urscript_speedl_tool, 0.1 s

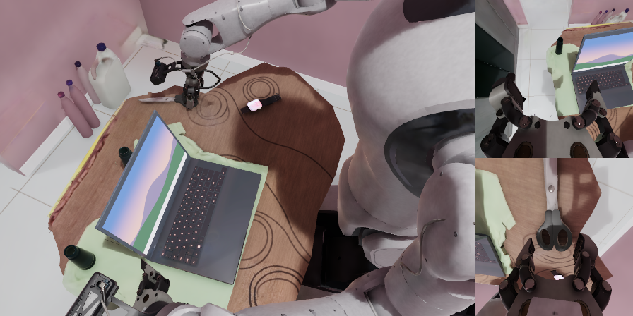R -149 833 719, -18 98 -2, 9 3 100, 81. L -204 626 85, -72 60 35, 42 -2 91, 121. Camera 905, 0 86 51, 100 0 0

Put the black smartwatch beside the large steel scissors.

speedl(in_tool([0.000, 0.000, 0.000, 0.00, 0.00, 0.00]), a=5) # right
rq_move(78) # right
speedl(in_tool([0.000, 0.000, 0.000, 0.00, 0.00, 0.00]), a=5) # left
rq_move(0) # left
